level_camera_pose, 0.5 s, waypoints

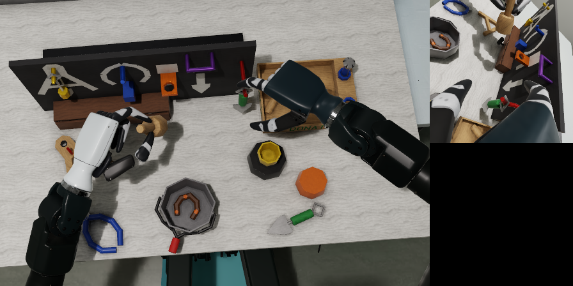R 60 994 395, -79 60 7, -33 -53 78, 71, tips -4 45 202, 2 128 200, -12 80 139, -35 88 135, -57 99 133. L -121 1008 349, 94 25 22, -11 -40 91, 16, tips -15 89 186, -7 159 172, 5 111 123, 28 117 119, 51 127 115. Camera 1231, 0 95 30, 100 0 0
R515749349421560507467447578071t500500500i500500500m500500500r500500500l500500500 L470752337594525522489460591016t500500500i500500500m500500500r500500500l500500500

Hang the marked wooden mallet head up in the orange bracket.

R477749342403524498488459590078 L469752338594524523489459591000
